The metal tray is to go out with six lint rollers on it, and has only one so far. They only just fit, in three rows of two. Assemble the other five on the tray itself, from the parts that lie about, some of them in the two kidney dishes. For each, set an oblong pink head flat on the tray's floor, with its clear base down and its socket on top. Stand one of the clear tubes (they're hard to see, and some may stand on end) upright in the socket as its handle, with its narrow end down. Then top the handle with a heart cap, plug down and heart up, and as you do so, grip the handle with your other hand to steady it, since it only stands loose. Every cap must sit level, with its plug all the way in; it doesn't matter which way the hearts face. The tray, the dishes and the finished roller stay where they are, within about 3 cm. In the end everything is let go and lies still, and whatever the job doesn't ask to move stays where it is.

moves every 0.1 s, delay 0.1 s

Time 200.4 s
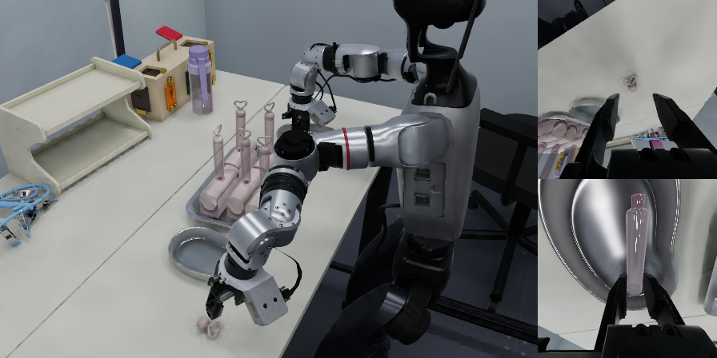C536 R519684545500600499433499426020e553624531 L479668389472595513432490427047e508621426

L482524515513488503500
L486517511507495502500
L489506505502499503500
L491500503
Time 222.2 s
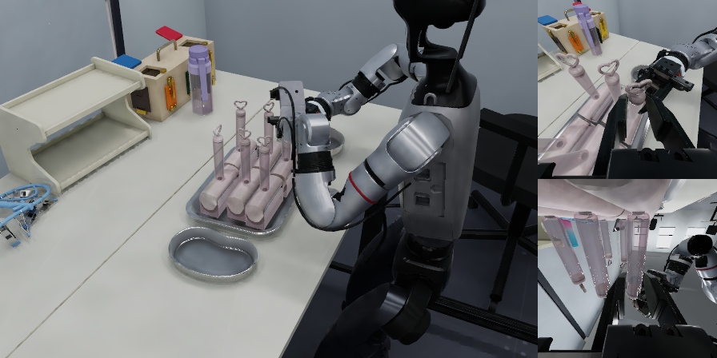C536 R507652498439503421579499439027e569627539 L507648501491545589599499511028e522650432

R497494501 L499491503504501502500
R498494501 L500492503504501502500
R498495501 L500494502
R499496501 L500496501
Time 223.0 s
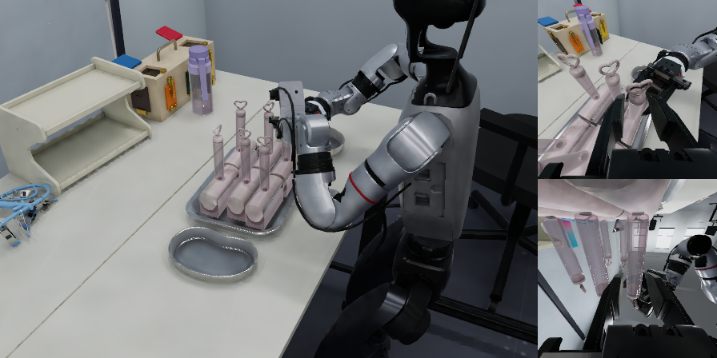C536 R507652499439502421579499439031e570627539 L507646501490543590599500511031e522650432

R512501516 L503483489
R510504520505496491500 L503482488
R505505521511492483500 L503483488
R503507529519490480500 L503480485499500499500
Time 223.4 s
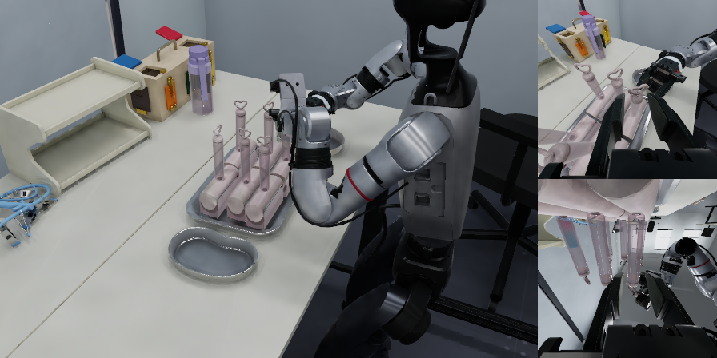C536 R510651504442507419581499442031e572624540 L507640498489542590599502512031e519646432

R506511535524490481500 L503476483
R509513544527493486500 L494474475500500502500
R510514550529495490500 L482474468500498506500
R506515546524498490500 L465483463502493512500e507480448
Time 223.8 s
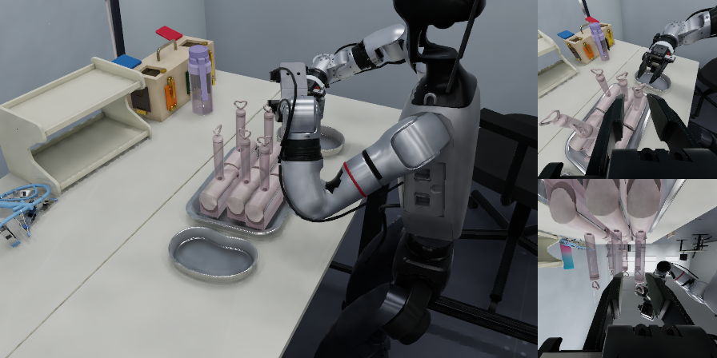C536 R511652518456543421588501452031e570616540 L504631488485544589599506513031e515638422

R501513538519500489500 L455490463504490516500e518487443
R499511527513501490500 L461493458510489512500
R499507520509502492500 L473491455516491507500
R500505512505502495500e491495497 L487487455516494498500
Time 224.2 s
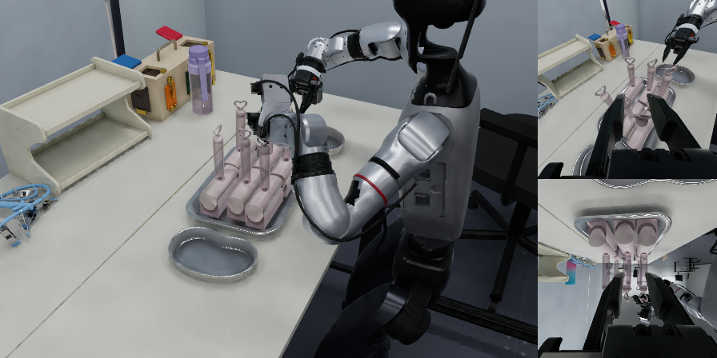C536 R511655527462559429589501454031e567614539 L492632475472538588596514525031e521635406

R501503507503501497500e493494497 L495481457514497494500
R501502504 L500487470507501491500
R502504504 L502493480502503491500
R500502503 L501495490500503495500
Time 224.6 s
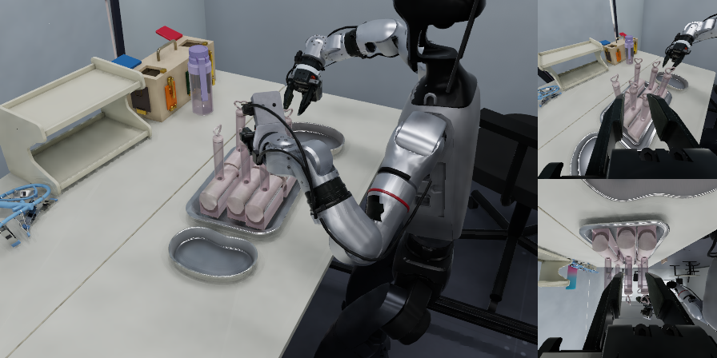C536 R511656529464563431589501454031e565613539 L491628463472528592596503529031e530638398

R500501503 L500499494500501496500
R500501502 L499500497
L499500497
L499500497
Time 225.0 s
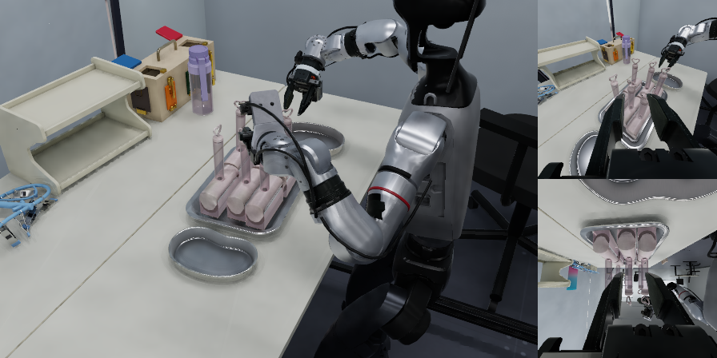C536 R511656529464563431588500453031e565613539 L491627462475529592596500526031e530636397

L499500497
L499501498
hold
hold
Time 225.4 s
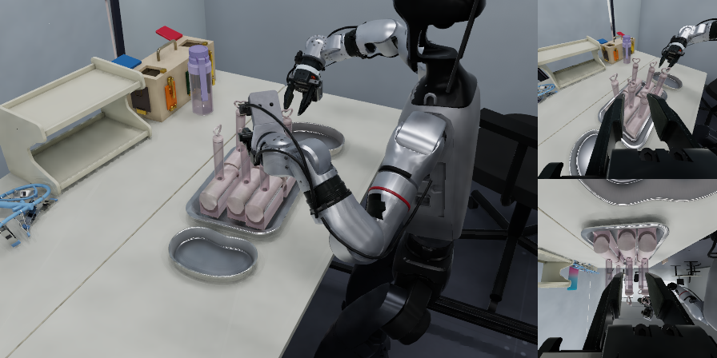C536 R511656529463563432588500453031e565613539 L491627461474529592596500527031e530636397

hold
hold
hold
hold
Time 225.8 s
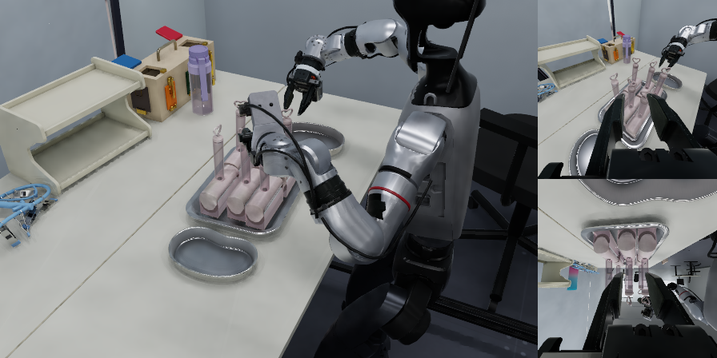C536 R511656529463563432588500453031e565613539 L491628461474529592596499527031e530636397

hold
hold
hold
hold
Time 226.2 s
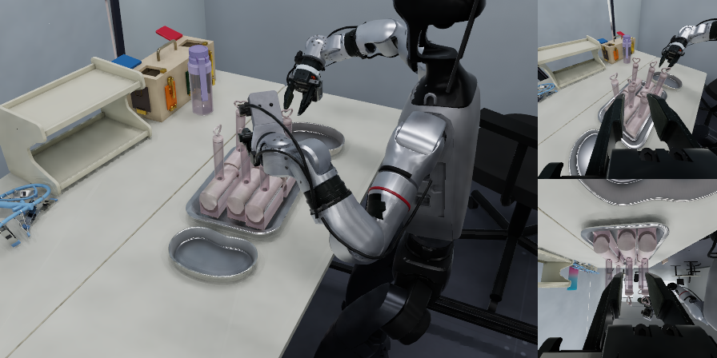C536 R511656529463563431588500453031e565613539 L491628461474529592596499527031e530636397

hold
hold
hold
hold
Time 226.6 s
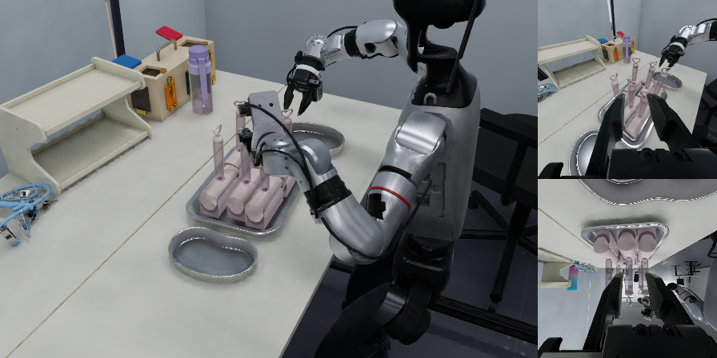C536 R511656529463563432588500453031e565613539 L491628461474529592596499527031e530636397

done
